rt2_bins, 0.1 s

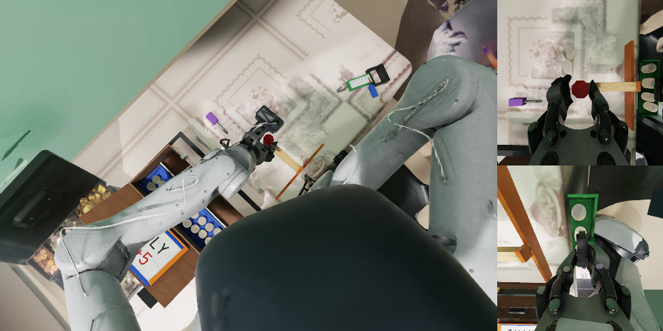R 193 -204 57, 7 -13 -99, -87 -49 0, 18. L 385 -106 98, 32 -59 -74, -86 -50 2, 30. Camera 190 20 1054, 15 -5 -99, -32 -95 0

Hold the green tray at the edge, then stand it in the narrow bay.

0 128 128 128 128 128 128 255 131 130 123 126 132 129 255
